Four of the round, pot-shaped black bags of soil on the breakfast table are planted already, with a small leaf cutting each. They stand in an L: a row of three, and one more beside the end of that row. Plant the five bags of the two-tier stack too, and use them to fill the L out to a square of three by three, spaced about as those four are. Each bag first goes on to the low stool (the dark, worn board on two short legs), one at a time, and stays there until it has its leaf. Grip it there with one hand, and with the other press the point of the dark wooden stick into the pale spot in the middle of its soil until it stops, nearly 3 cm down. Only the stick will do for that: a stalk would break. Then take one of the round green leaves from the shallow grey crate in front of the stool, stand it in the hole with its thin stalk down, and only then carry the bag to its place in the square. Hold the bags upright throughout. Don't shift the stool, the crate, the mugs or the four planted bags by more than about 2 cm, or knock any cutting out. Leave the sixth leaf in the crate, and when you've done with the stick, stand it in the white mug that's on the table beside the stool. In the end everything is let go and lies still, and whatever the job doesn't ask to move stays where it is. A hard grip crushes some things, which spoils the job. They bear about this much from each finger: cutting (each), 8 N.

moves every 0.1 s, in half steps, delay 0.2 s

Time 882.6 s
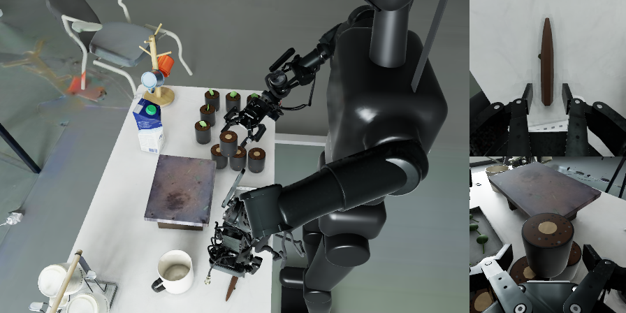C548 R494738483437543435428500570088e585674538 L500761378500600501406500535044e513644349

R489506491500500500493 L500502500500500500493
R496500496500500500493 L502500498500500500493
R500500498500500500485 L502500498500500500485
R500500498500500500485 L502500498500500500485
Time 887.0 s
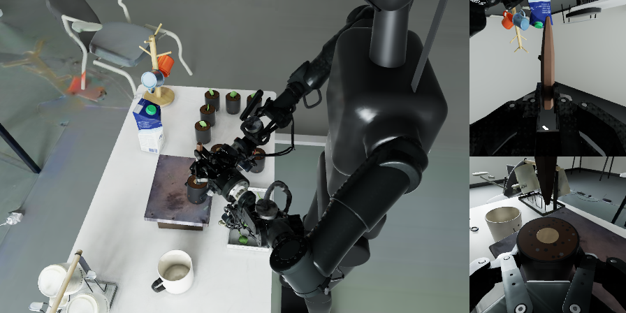C548 R467732426433531433430500571063e557687506 L474693432440501580420489441017e528660331

R502504500
R502504502
R502504502
R502504500
R502504500
R502504502 L498510498
R500506502 L496520496
R502506500 L496528496
R502504502 L498532496
R502506502 L498534496
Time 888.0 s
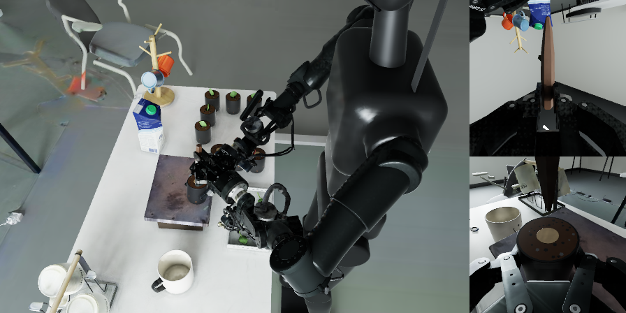C548 R467732426433531433430500571063e557687506 L474695432440501580420489441018e528662332

R502506502e489492507 L498534496
R502504502e487490507 L498534498e511526509
R502506502 L500534498e511528509
R502506502 L498534496
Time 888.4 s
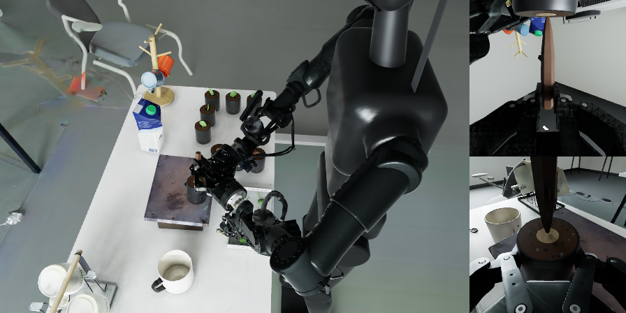C548 R467732426432531433430501571063e556687506 L473701431440501580420488441018e528665334

R502504502 L498530498
R502504502 L500524498
R502506502 L498522496
R502506502 L498514496
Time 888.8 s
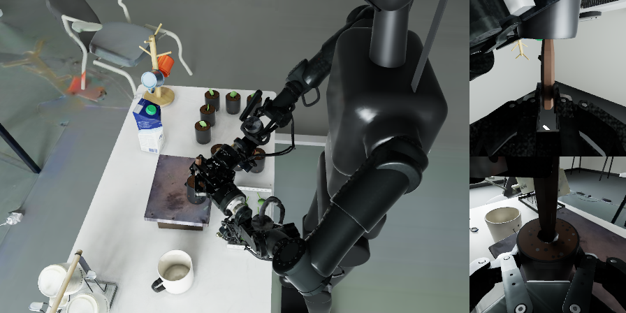C548 R467732426432531433430500571063e556686507 L473706431441500581420489441018e530669335

R502504502e492494505 L498510496
R502504502e492494505 L498510496
R502506502 L498510496
R502506502 L500508496
